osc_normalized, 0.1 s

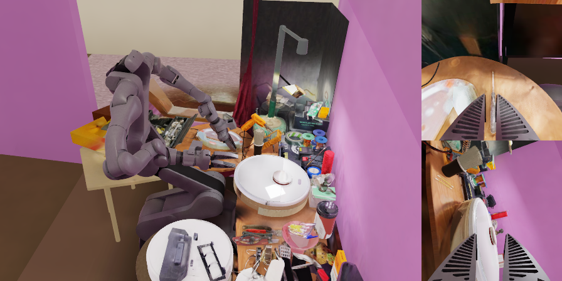R 474 -176 316, 98 14 -13, 16 -24 96, 58. L 464 311 39, 49 11 -87, 5 -99 -10, 21. Camera 505 -1552 1370, -8 82 -56, 99 10 0

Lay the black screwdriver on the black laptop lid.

[0.000, 0.000, 0.000, 0.000, 0.000, 0.000, 0.04, -0.004, 0.001, -0.030, 0.000, 0.000, 0.000, 0.64]
